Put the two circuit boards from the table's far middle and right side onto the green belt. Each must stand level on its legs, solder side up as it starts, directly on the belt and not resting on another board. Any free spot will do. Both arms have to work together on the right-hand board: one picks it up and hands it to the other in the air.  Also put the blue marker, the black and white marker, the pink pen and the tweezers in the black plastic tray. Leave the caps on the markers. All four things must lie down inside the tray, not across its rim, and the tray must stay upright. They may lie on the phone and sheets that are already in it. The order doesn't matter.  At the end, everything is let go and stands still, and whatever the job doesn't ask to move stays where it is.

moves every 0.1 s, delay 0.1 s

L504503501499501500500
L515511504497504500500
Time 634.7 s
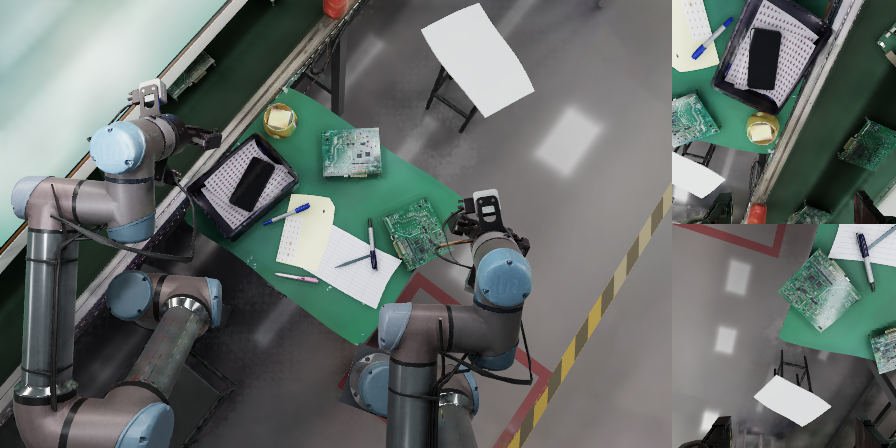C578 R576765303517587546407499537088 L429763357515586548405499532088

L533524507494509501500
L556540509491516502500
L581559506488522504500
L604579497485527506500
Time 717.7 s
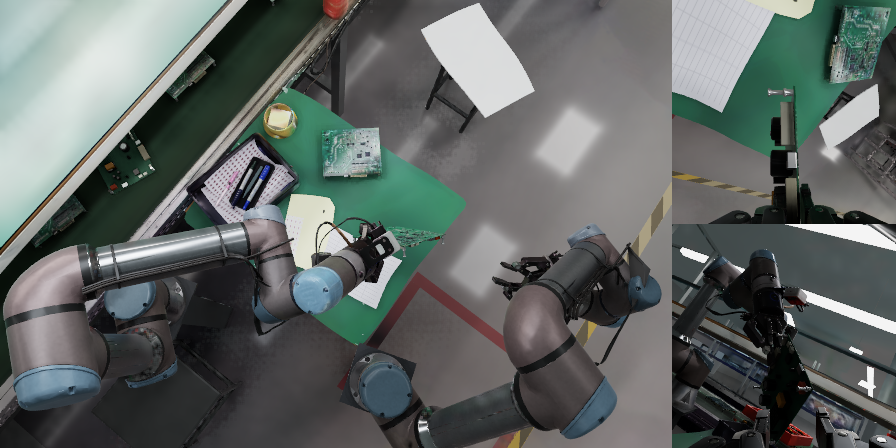C578 R596809283408476531539452579037 L529794300547578542491457590012

R506502494
R503501497
R502501499
hold
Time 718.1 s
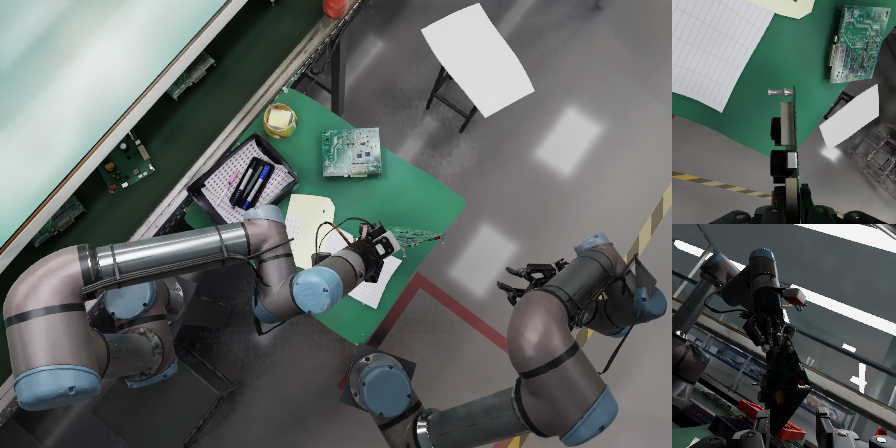C578 R598810281409477534541452577037 L529794300547578542491457590012

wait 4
L499502506500498501490
L497509524500492504490
L492519551500484508490
L483531584500473514490
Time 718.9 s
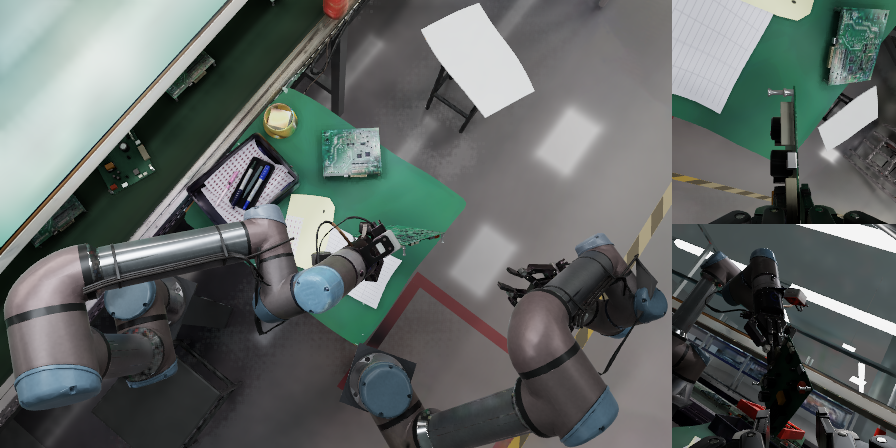C578 R598810281409477534541451577037 L529795302545578543490457590012

L471541616500463519490
L473535598500468516490
L459540617501462519490
L442544634502456523490
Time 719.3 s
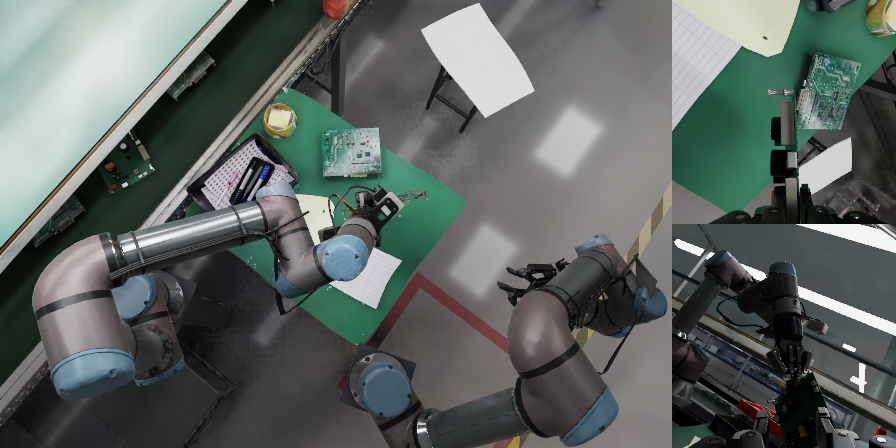C578 R598810281409477534541451577037 L524803325523582552474454585012

L449535610502464519490
L430539627503458523490
L445528593503469517490
L425532610504463522490
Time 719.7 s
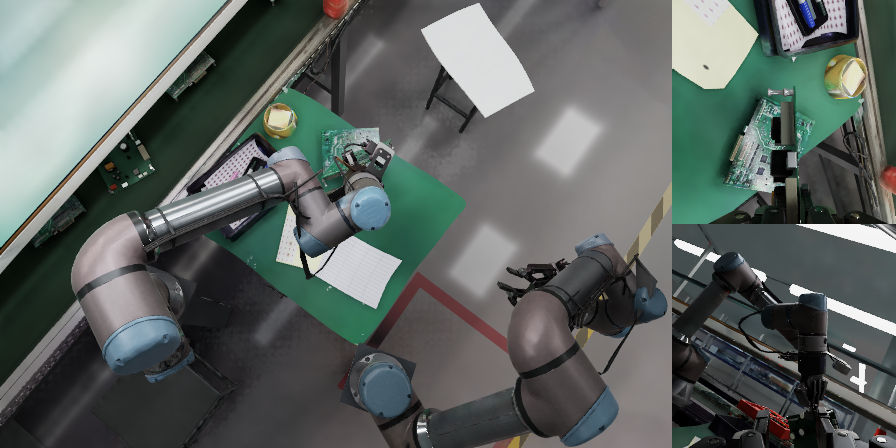C578 R598810281409477534541451577037 L512812354491583556456447572012

L441523583503472517490
L418527602505466522490
L435520577504475517490
L413524594505469523490
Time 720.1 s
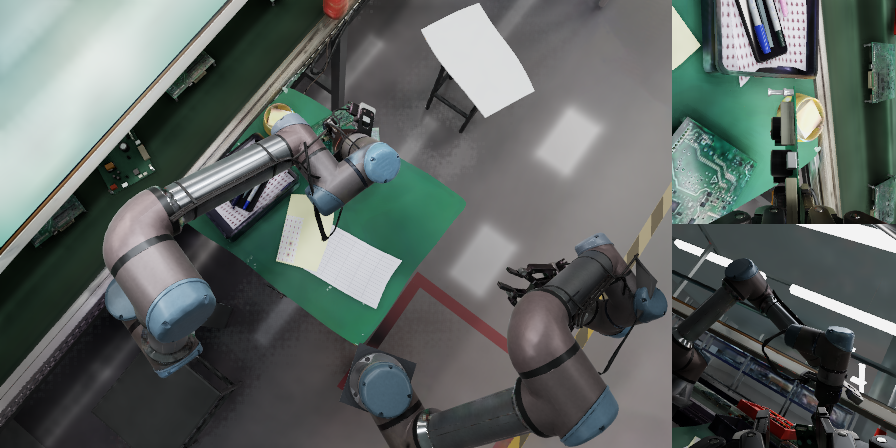C578 R598810281409477534541451577037 L496819377463577552448437557012

L395525604506467527490
L412520585505473522490
L399521590505472525490
L394521587504474526490
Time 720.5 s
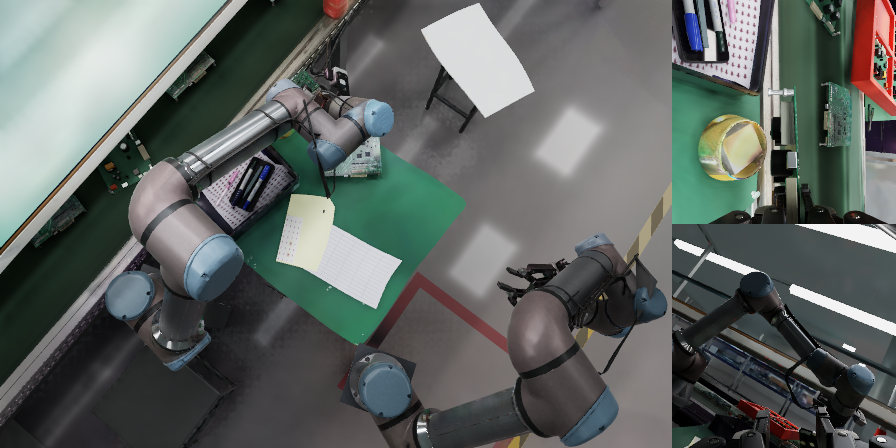C578 R598810281409477534541451577037 L475824400437565543449424541012

L415517568503480520490
L411517566503481521490
L416516560502483519490
L422515554502486518490
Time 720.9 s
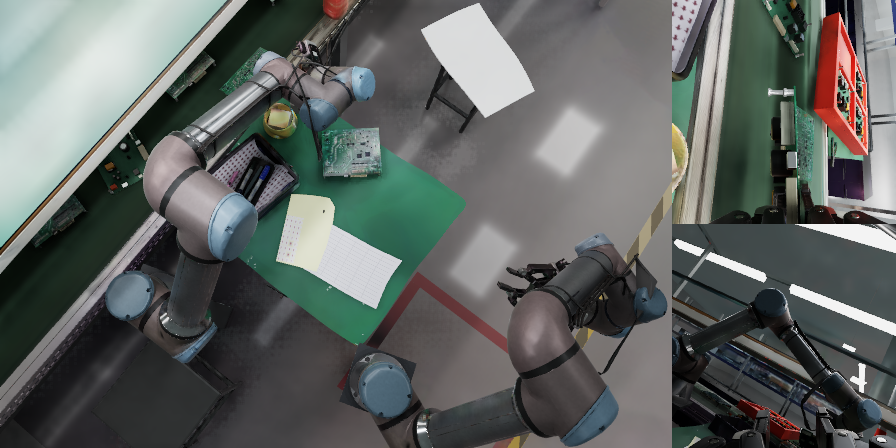C578 R598810281409477534541451577037 L453828418419551531457414529012

L437512543501489514490
L457509528501493509490
L474505517500496506490
L486503508500498503490
